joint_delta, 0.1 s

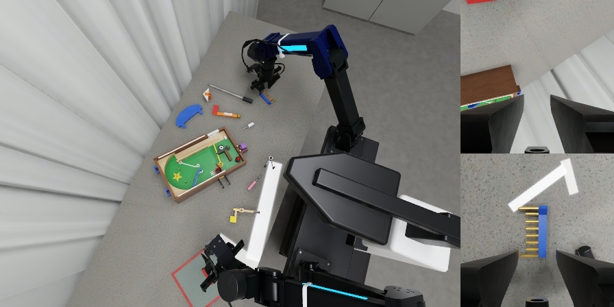R joints -24 136 99 -59 -1 5, 374 -403 47, -13 11 -99, 48 88 3, 48. L joints 18 68 30 -3 14 46, 325 314 211, 75 0 -66, 37 83 43, 29. Camera 303 190 962, 11 -26 -96, -92 -39 0

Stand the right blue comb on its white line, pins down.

R500504503492503501501 L499494498507498496500
